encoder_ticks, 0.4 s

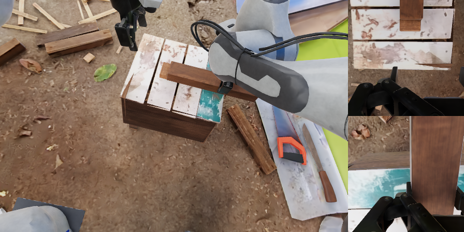R joints -16 15 28 -120 -15 127 -66, 543 -168 65, -8 -10 -99, -99 7 7, 55. L joints 34 6 -43 -115 -14 118 -91, 545 118 181, -7 -29 -96, -100 5 6, 85. Camera 148 45 732, 34 -11 -93, 19 -97 18
1867,2216,2371,687,1880,3494,1298,55,2440,2118,1554,735,1886,3394,1012,85

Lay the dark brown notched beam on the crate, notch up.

1876,2223,2369,678,1859,3513,1308,14,2440,2116,1555,735,1886,3394,1015,85
